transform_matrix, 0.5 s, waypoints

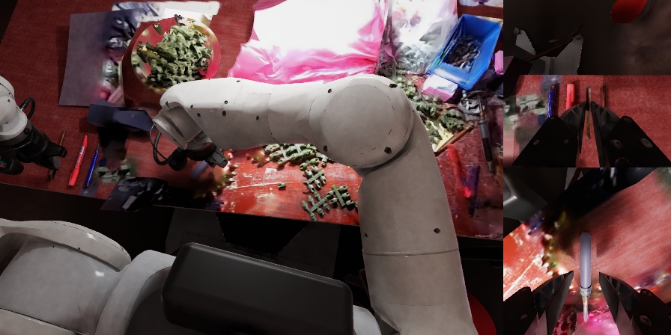R 290 178 47, 0 0 -100, 43 90 0, 40. L 164 540 44, -24 -3 -97, -10 99 0, 6. Camera 95 13 810, 24 6 -97, 25 -97 0
right matrix: -0.904 0.428 -0.002 0.290 0.428 0.904 0.000 0.178 0.002 -0.001 -1.000 0.047; gripper: 0.040
left matrix: -0.966 -0.102 -0.237 0.164 -0.098 0.995 -0.026 0.540 0.238 -0.002 -0.971 0.044; gripper: 0.006

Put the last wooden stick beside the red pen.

right matrix: -0.905 0.426 -0.007 0.287 0.426 0.905 0.001 0.178 0.007 -0.002 -1.000 0.016; gripper: 0.039
left matrix: -0.966 -0.102 -0.239 0.163 -0.099 0.995 -0.024 0.541 0.240 0.000 -0.971 0.018; gripper: 0.000
